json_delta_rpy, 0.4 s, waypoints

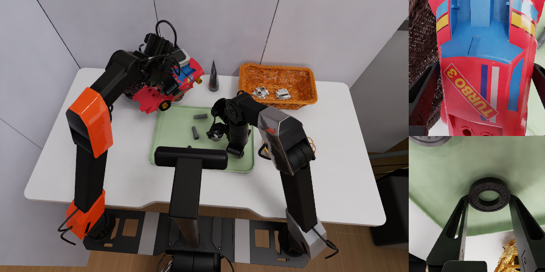R 272 -132 22, -5 -12 -99, 94 -34 -1, 39. L 436 110 191, 57 -23 -79, -70 -64 -32, 90. Camera -109 -34 799, 49 3 -87, 8 -100 1

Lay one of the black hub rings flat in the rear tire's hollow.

{"right": {"position": {"x": -4.9, "y": -1.0, "z": 29.0}, "grip": 0.29}, "left": {"position": {"x": -0.1, "y": 0.3, "z": -0.1}, "grip": 0.53}}
